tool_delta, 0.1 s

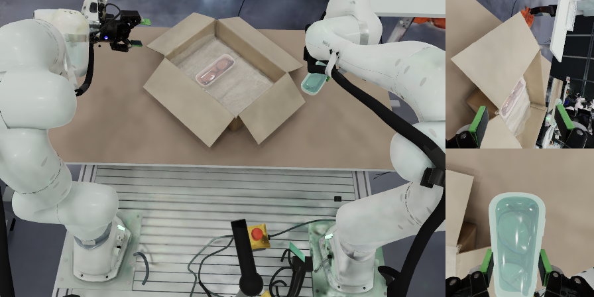R 316 964 738, 0 100 1, 83 0 -56, 61. L -255 941 884, 80 49 36, 45 -87 20, 87. Camera 1111, 0 90 44, 100 0 0

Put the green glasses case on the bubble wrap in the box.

R473441495500500506484 L500500500500500500500
